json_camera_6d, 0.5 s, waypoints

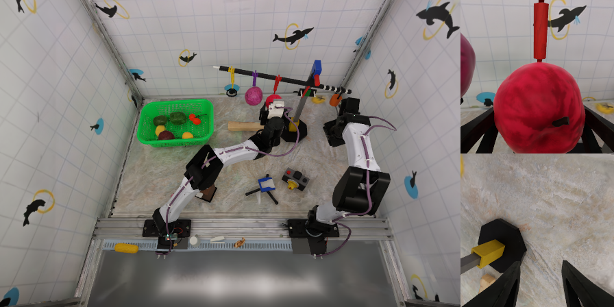R 426 -73 921, 15 10 98, 30 95 -14, 37. L 186 -209 927, 11 -87 48, 99 8 -10, 68. Camera 945, -4 -50 -87
{"right": {"position": [0.426, -0.073, 0.921], "rotation": [0.944, -0.312, -0.109, 0.297, 0.945, -0.137], "gripper": 0.037}, "left": {"position": [0.186, -0.209, 0.927], "rotation": [-0.047, -0.488, -0.872, 0.992, 0.077, -0.096], "gripper": 0.068}}

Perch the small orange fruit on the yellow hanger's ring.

{"right": {"position": [0.426, -0.072, 0.921], "rotation": [0.945, -0.311, -0.105, 0.297, 0.946, -0.131], "gripper": 0.036}, "left": {"position": [0.186, -0.209, 0.927], "rotation": [-0.043, -0.490, -0.871, 0.992, 0.083, -0.095], "gripper": 0.087}}
